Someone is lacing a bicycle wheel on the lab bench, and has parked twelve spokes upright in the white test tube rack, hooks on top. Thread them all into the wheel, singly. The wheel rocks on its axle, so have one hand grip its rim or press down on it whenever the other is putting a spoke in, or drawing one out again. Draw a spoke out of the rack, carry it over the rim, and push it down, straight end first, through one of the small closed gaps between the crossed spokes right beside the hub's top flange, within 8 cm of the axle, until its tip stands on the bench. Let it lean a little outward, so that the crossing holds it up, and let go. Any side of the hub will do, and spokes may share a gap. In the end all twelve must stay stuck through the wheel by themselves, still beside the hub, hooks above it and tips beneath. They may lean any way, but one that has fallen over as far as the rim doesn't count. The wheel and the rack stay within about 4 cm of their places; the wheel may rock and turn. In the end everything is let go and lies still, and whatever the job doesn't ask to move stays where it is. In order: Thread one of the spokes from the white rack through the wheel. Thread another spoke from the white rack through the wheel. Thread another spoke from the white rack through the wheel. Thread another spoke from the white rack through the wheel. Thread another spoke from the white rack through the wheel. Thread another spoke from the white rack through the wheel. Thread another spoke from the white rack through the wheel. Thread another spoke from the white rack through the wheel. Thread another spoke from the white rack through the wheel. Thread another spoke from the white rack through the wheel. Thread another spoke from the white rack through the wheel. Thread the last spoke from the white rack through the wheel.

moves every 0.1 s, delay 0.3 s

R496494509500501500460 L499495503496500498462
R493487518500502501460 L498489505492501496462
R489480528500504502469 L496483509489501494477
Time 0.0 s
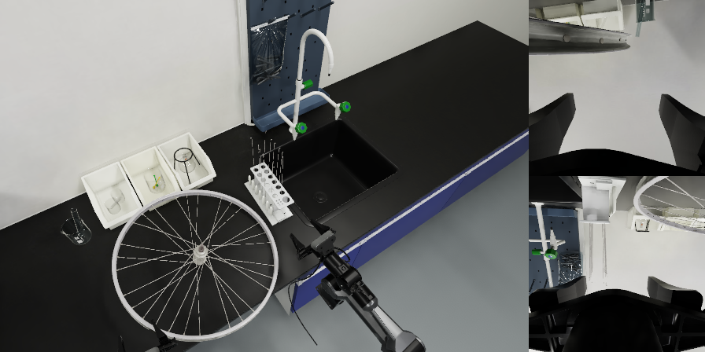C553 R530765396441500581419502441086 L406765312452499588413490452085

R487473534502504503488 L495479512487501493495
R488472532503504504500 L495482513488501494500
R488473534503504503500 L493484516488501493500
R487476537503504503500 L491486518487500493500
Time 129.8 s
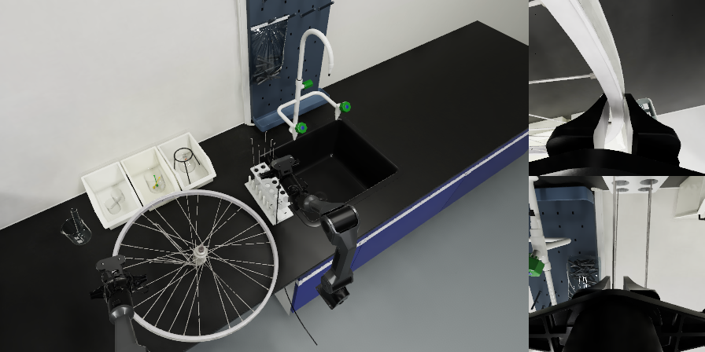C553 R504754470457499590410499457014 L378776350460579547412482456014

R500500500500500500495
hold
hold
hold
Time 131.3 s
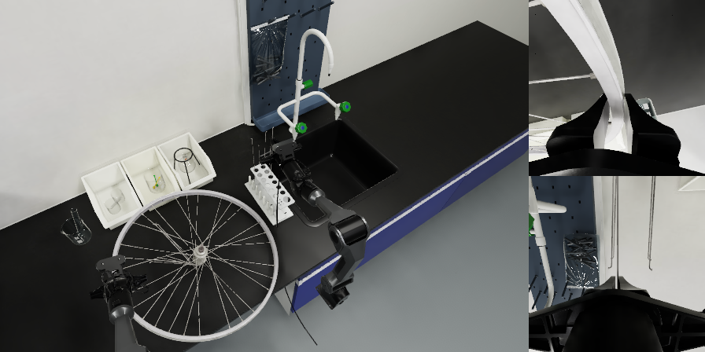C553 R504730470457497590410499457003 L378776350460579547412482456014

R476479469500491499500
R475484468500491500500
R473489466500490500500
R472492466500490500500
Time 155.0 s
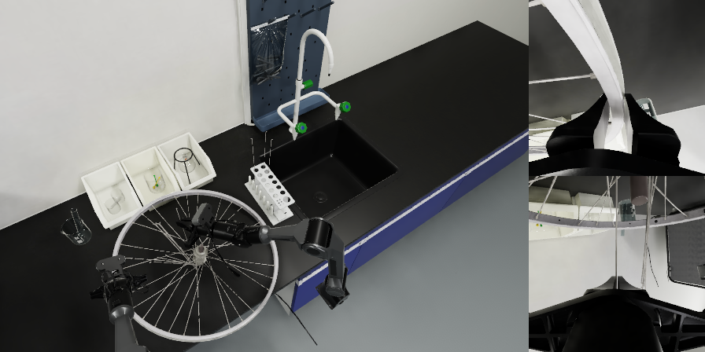C553 R426753394405512529470485406002 L378776350460579547412482456014

R498508499499500496500
R498508499499500496500
R499506499499500497500
R501503499
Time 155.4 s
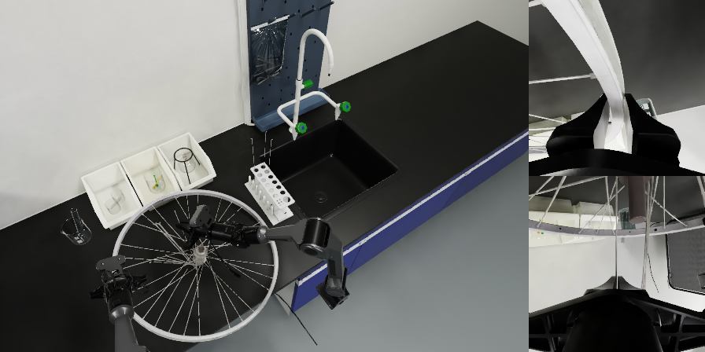C553 R425756394406516529469486406002 L378776350460579547412482456014

R502501499
R502502499
R502501499
R502501499
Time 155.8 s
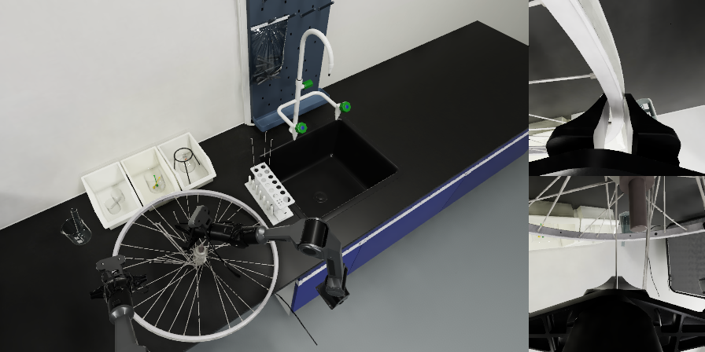C553 R424758394406518528469486406002 L378776350460579547412482456014

R501502499
R501502499
R502501499
R502501499
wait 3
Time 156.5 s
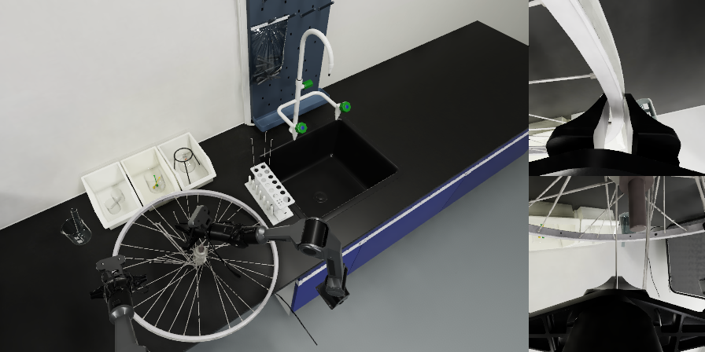C553 R424758394406519528469486406002 L378776350460579547412482456014

hold
R500501500500500500540
R500501500500500500540
R500499501500500501526
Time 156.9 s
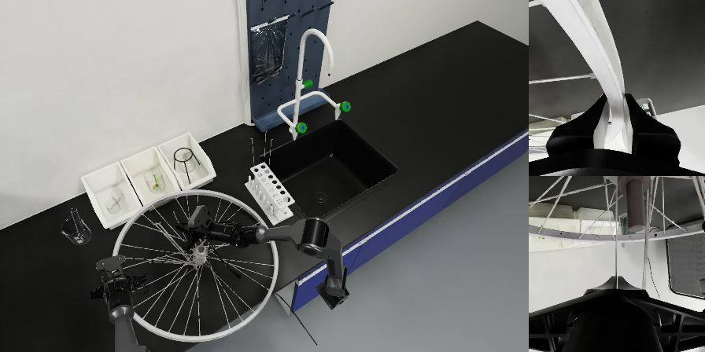C553 R424758394406519528469486406002 L378776350460579547412482456014

R500497501500500501507
R499497502
R499496501
R499497501
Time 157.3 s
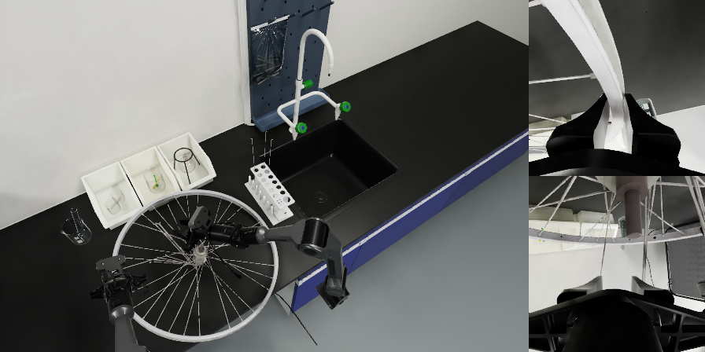C553 R424759393406520528469486406041 L378776350460579547412482456014

R511493498503500503500
R523488495506499505500
R531486495507500506500
R533485497508501506500
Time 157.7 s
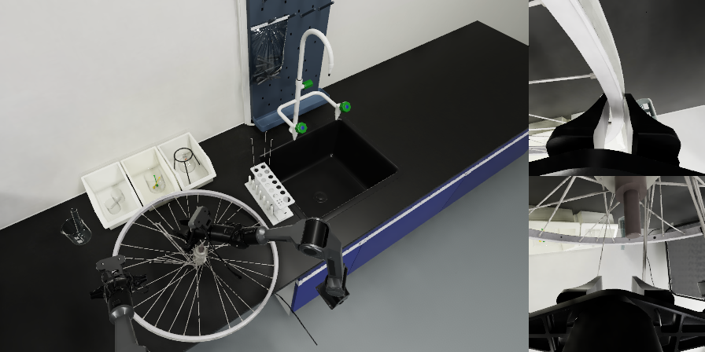C553 R425759393406520528469485406041 L378776350460579547412482456014

R535489508507503505500
R536492518506506504500
R531496521504506502500
R529499524504507501500
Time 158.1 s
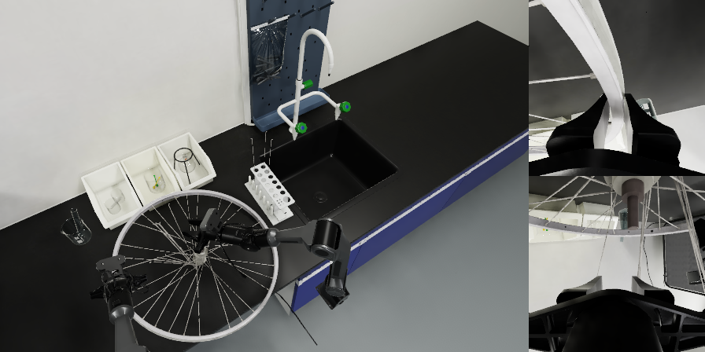C553 R434755391405513529470490405041 L378776350460579547412482456014

R529502528503508500500
R528504529503509500500
R529504531503510500500
R529505532503510500500
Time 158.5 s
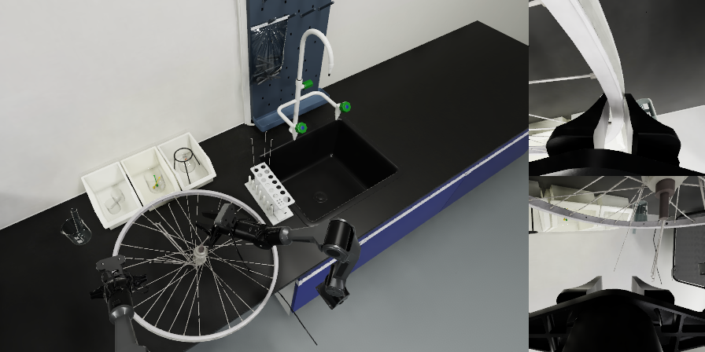C553 R445752398407509536463493407041 L378776350460579547412482456014

R529505532502510499500
R529505533502511499500
R530506533502511499500
R529507533502511500500
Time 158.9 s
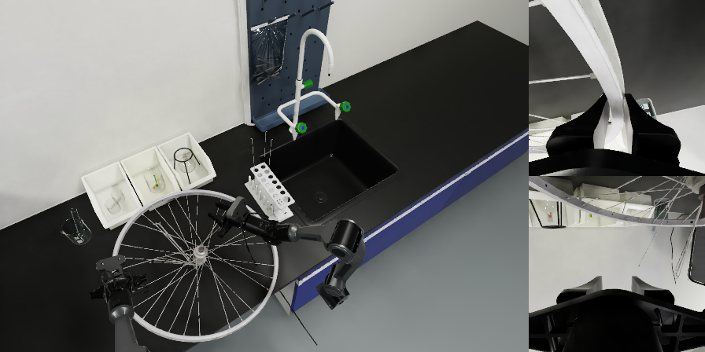C553 R455752408411507546454496411041 L378776350460579547412482456014

R529507533501511500500
R530507534501511500500
R529507532501511499500
R529507532501511499500
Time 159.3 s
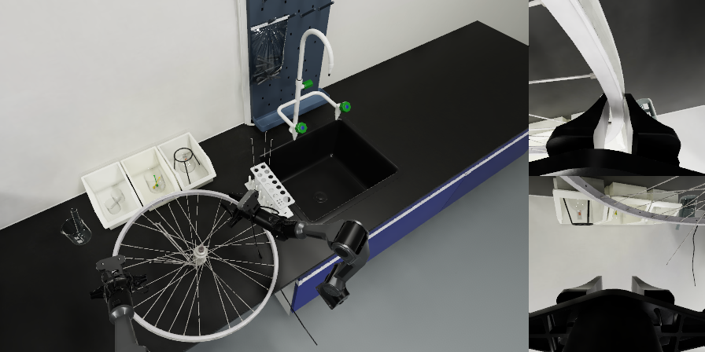C553 R466752420418504557442498418041 L378776350460579547412482456014

R529507532501511499500
R529508532501511499500
R530508532501511499500
R530508533501511499500
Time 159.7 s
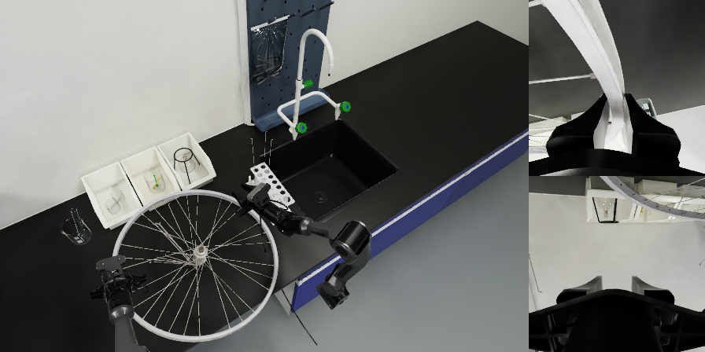C553 R475752429425503566434498425041 L378776350460579547412482456014

R528509532501511499500
R528511532501511499500
R528512533501511499500
R527512534500511499500
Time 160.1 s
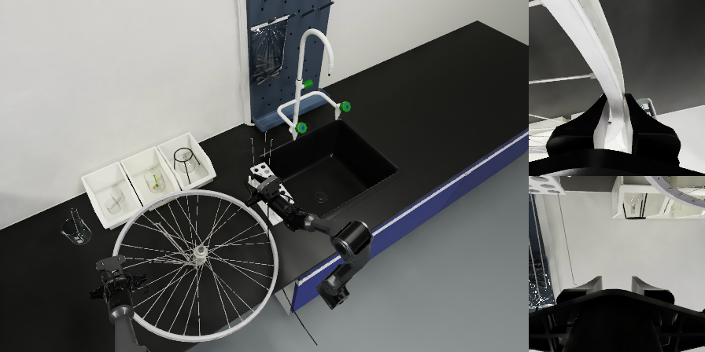C553 R486751440435500576424498435041 L378776350460579547412482456014

R526511536500511499500
R525509538500510500500
R523508537500510500500
R518507537500508500500
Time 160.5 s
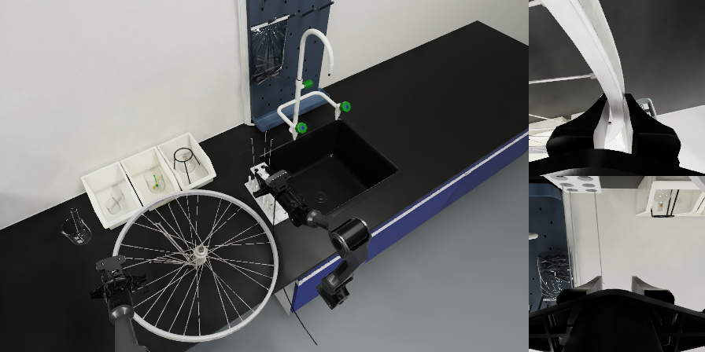C553 R497752451445498584416500445041 L378776350460579547412482456014

R511507536500507500500
R506507527499505500500
R499507523
R496507522
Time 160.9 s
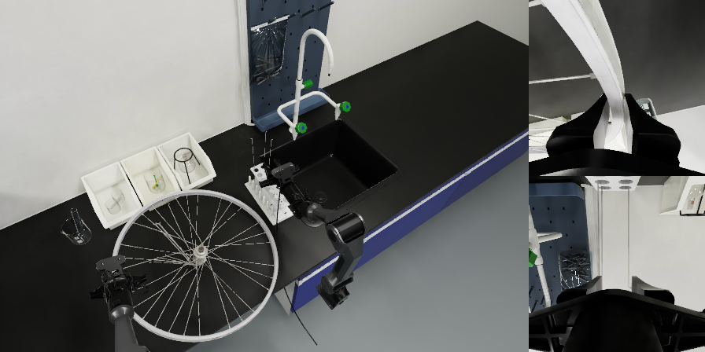C553 R503752461453497588412499453041 L378776350460579547412482456014

R494508521
R495509516
R495509513
R496508512
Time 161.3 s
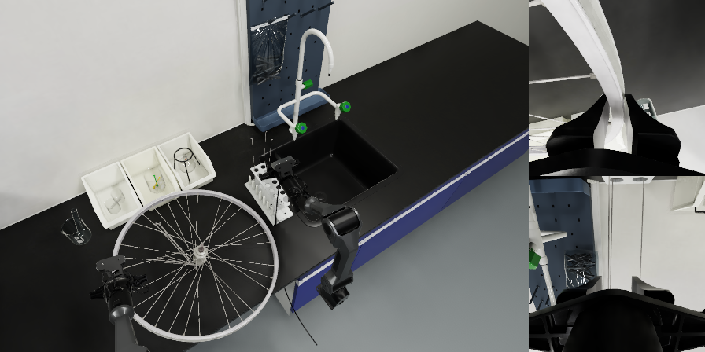C553 R503751468456495590410499456041 L378776350460579547412482456014

R496508512
R495508512
R495508511
R495507511
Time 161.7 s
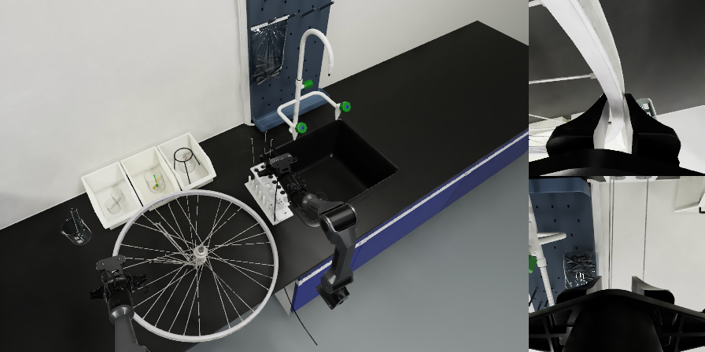C553 R502751472456496590410499456041 L378776350460579547412482456014

R497507508
R498507505
R498507503
R499506503
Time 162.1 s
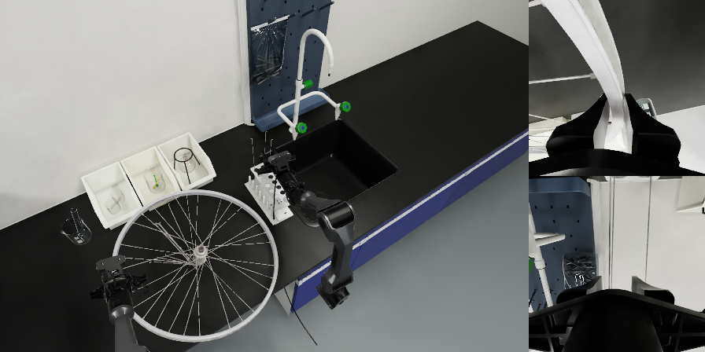C553 R501752474457496590410499456041 L378776350460579547412482456014

R499506503
R499506503
R499505503
R499503502
hold
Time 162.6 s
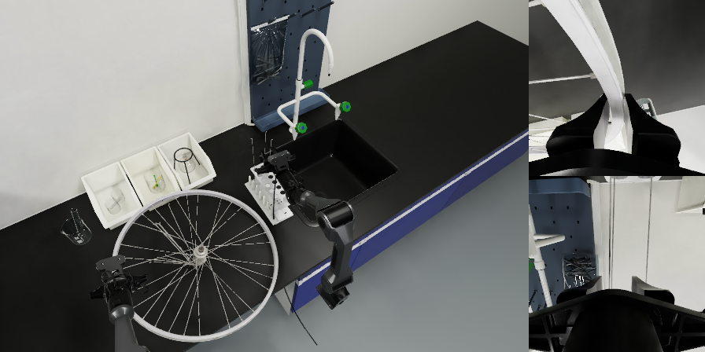C553 R501752475457497590410499457041 L378776350460579547412482456014

hold
hold
R500500500501500500495
R500500500501500500495
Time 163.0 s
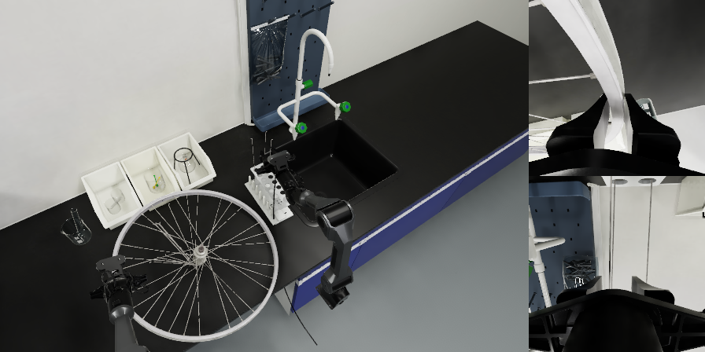C553 R500753476457498590410499456041 L378776350460579547412482456014

R500500500501500500490
R500499499501500500490
R500498499501500500490
R500499499501500500490
R500499499501500500490
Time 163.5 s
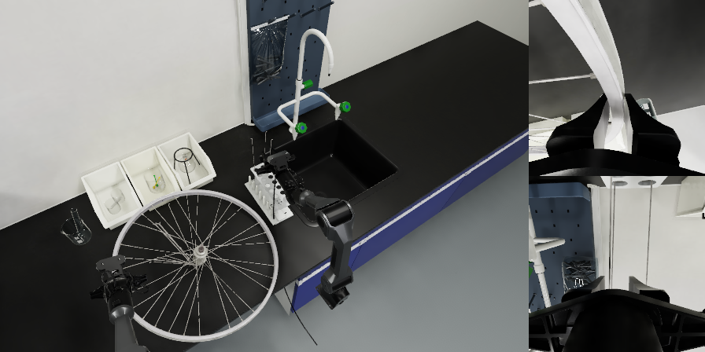C553 R500754476456498590410499456031 L378776350460579547412482456014

R500500499500500500490
R500501499500500500491
R500501500499500500493
R500501500499500500495
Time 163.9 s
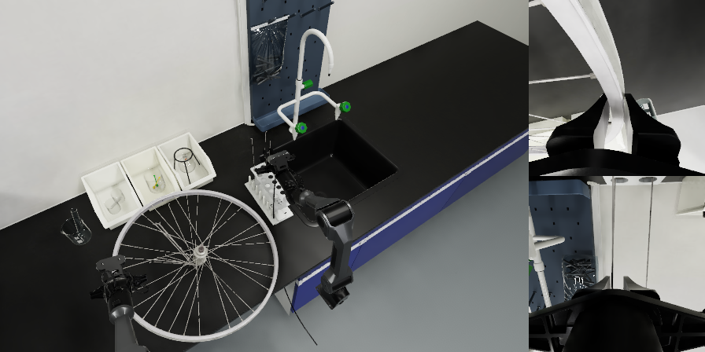C553 R500753476456497590410499456016 L378776350460579547412482456014

R500501500499500500495
hold
hold
hold
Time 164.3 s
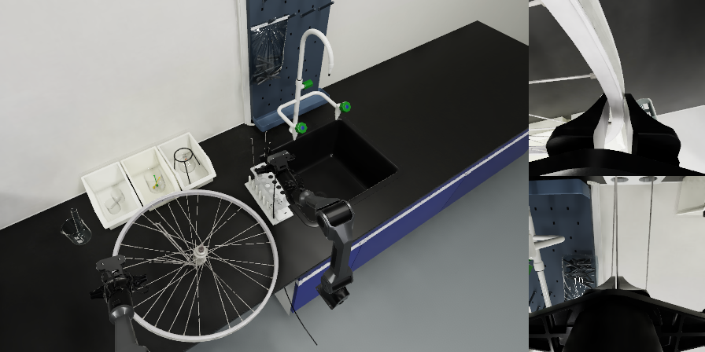C553 R500753476456497590410499456003 L378776350460579547412482456014

hold
R499488502
R497475504498500499500
R498454503
R499436501
R500430498
